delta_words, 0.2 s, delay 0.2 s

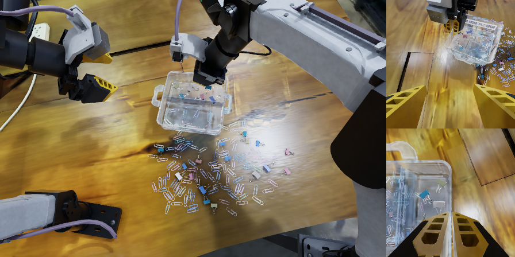R -19 453 323, -48 87 5, 15 2 99, 2. L -202 362 277, 62 75 23, 29 6 -96, 69. Camera 563, -6 92 38, 100 7 0

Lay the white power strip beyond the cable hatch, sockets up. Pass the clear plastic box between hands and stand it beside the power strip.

R tipaway 0 close 2 L right 51 up 6 near 44 tipaway 1 cw 11 close 7
